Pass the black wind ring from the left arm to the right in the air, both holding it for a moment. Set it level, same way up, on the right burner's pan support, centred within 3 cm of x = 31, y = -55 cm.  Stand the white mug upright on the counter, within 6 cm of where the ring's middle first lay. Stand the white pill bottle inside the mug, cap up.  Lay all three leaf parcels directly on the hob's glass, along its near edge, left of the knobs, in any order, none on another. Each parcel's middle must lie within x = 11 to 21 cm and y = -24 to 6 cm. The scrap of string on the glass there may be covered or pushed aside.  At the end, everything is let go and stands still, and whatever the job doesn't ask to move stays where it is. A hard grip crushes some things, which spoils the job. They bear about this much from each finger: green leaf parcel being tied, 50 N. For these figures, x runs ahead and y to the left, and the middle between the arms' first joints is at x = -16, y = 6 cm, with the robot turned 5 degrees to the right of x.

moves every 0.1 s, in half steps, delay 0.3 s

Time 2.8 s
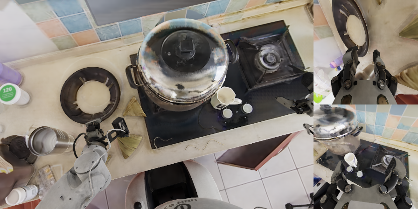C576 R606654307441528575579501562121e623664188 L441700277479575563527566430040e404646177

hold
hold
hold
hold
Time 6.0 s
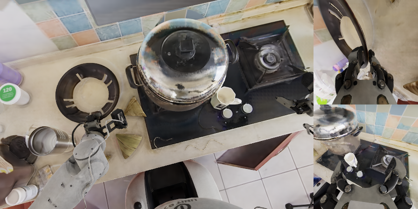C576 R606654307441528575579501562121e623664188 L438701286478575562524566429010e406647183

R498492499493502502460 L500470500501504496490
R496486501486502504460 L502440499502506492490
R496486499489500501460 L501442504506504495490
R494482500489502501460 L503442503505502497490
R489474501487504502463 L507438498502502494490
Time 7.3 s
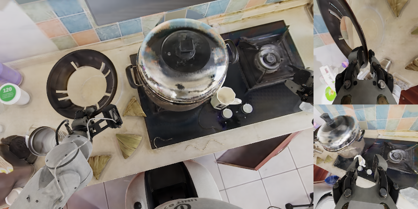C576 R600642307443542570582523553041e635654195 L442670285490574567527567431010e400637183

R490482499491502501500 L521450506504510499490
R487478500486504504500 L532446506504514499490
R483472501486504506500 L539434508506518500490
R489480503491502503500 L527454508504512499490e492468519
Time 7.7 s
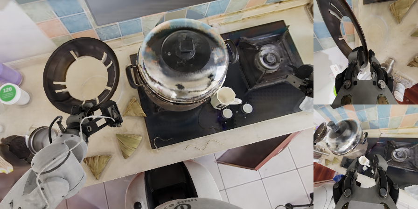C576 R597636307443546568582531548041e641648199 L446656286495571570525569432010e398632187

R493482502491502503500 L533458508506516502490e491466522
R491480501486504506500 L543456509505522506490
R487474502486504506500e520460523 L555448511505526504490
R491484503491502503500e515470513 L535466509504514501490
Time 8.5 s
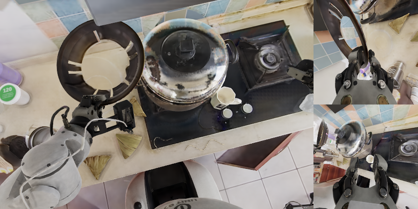C576 R592628308442554561581545537041e647638207 L461638289511567573507573432010e398626198

R482476505477504508500 L559476512501524504490
R479474506475504505500 L569474513501526504490e514462548
R479476506474504504500 L567476512501522504490e513452546
R477478506474502504500 L565476514500520506490
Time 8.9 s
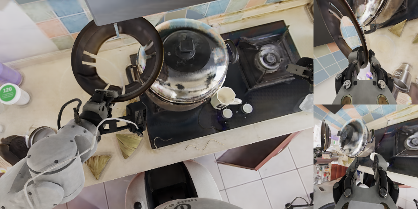C576 R589625308441559555580554527041e649631213 L471633290519567572494574433010e399620205

R479478506474502504500 L569480513500520506490
R479480506474504504500 L570482511498518506490
R479480506474504504500 L570484511496516505490e529448549
R477482506474502504500 L569486513496514505490e532436545
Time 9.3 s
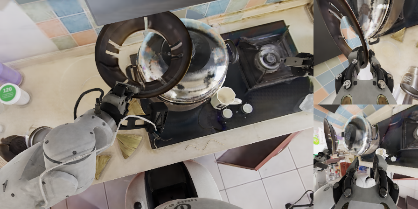C576 R585620309440566544578561514041e650620221 L485628293528567568481574435010e403614215

R477484506474502504500 L565484514496512505490
R479488506476504503500 L569488513496510505490
R481490507479504502500 L570488511496510505490
R484492505480502502500 L568490510494508505490e547444537
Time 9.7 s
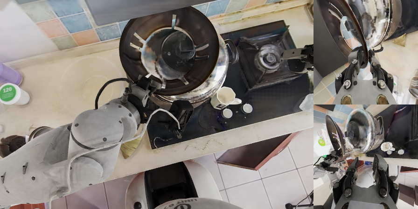C576 R580616310438571532575566501041e650610228 L499625295533570564471572436010e410606225

R486494504485502502500 L560492510494506505490e542438527
R491498503489502501500 L539492510
R491498501491500501500 L533496508498502501490
R493500502493500502500 L532498506496502501490
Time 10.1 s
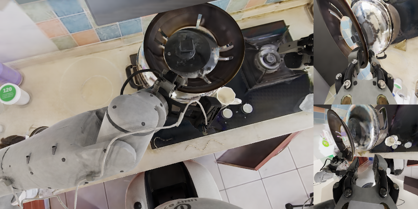C576 R576614310437574523574567490041e647602234 L513622296535573559465569436010e419599234

R495500503494500500500 L528498504e522468509
R496500501e496480501 L522500505498502501490e518466503
R496500501496502501500e499480498 L513498506
R499496502 L511500504
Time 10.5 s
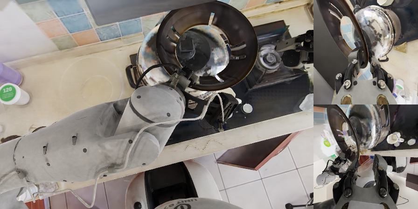C576 R575613311436574519573567486041e646599235 L520621297536574557463567436010e425594237

R498496501498500499500 L512500502498500501490
R495498503 L514502502
R496500501496500501500 L511500504498502501490
R498502501 L511502504e509480499
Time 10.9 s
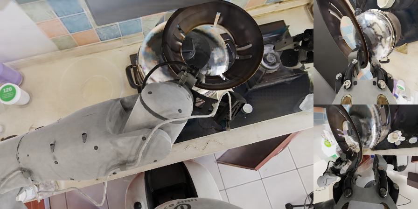C576 R574613311436575518573567484041e646597235 L523621298536575556462566436010e428590238

L508500502e505476497
Re499486496
Re499486496
hold
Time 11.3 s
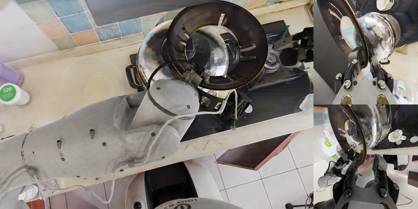C576 R573613311436575516573567483041e645595236 L526621298536576555461565435010e430588238

hold
hold
hold
hold
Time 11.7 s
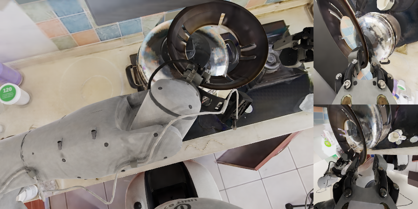C576 R573613311436575516573566483041e645594236 L526621298536576555461565435010e430586238

hold
hold
hold
R485512508
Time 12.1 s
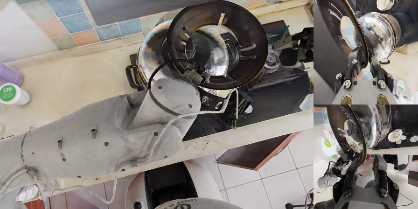C576 R573613311436575516573566482041e645594236 L526621298536576555461565435010e430586238

R475522513498502501500
R479522508
R482522503
R483520501
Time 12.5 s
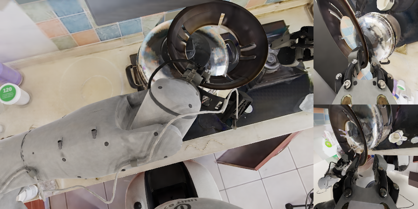C576 R572614312435574517572567482041e645593236 L526621298536576555461565435010e430586238

R484520499e496486501
R487516500e496484499
R493512502
R492510500
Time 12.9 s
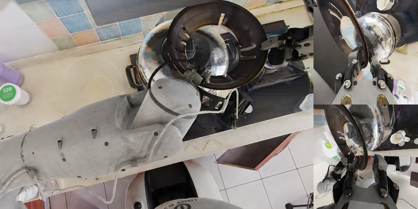C576 R568618314435574516572567481041e644593237 L526621298536576555461565435010e430586238

R490512499
R490512499
R492510500500498500460
R492508498500498500460
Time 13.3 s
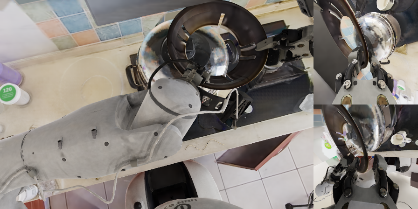C576 R566620314435574516572567481041e644591237 L526621298536576555461565435010e430586238

R494506498498500499472
R497504497499500498492e498490499
R497502497500500500493
R499500498500498500493
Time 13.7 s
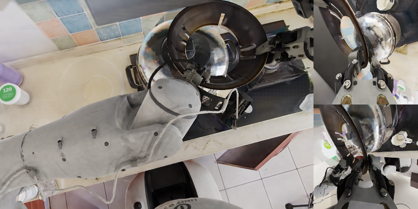C576 R565621315435574516572567481008e643591238 L526621298536576555461565435010e430586238

hold
hold
hold
hold
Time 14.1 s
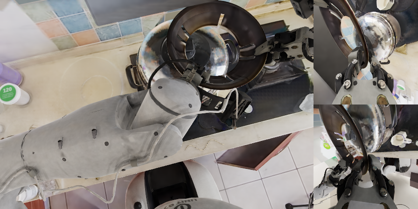C576 R565622315436575516573566481008e643590238 L526621298535576555461565435010e430586238

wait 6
L501498498500500500530
L501498498500500500530
L499502498500500500523
R499498502502502501495 L499506498499500502505
